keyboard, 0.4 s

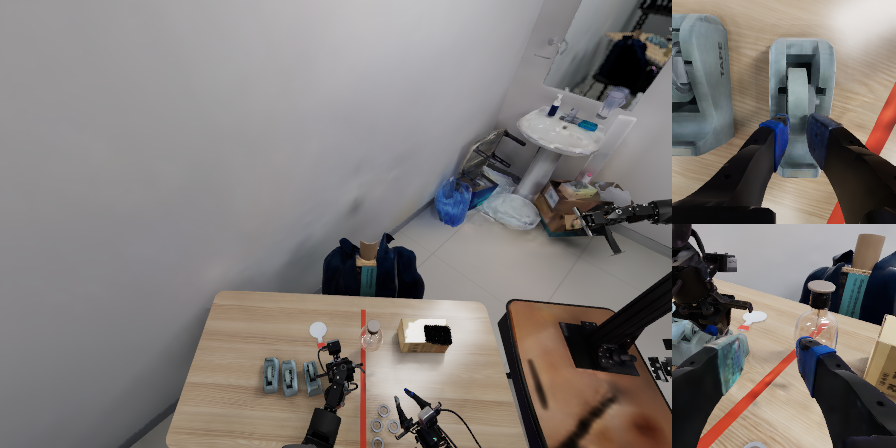R 193 1078 299, -51 0 86, 86 0 51, 32. L -3 1200 410, -9 94 33, 97 1 26, 12. Camera 1278, 0 73 69, 100 1 0

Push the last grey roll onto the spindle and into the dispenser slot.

L> d5 f7 w1 k2 l1 x12
